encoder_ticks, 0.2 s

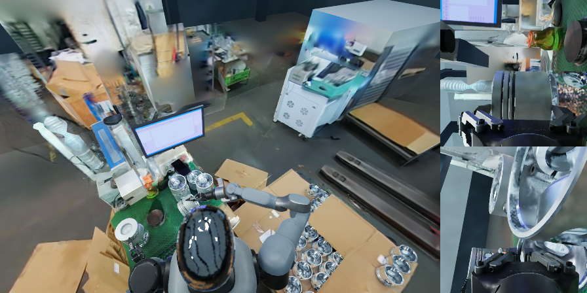R joints -1 51 -57 97 133 -28 -5, 403 151 145, -1 96 -29, 19 -28 -94, 10. L joints 139 -76 -38 -129 52 24 -45, 195 423 159, 86 50 -1, -1 -1 -100, 98. Camera -84 -33 1177, 66 -3 -75, -7 -100 -2
2040,2626,1403,3153,3556,1730,1995,10,3624,1184,1614,581,2643,2324,1535,98

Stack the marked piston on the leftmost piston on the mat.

1979,2638,1405,3084,3548,1712,1854,0,3611,1186,1616,590,2648,2322,1518,56
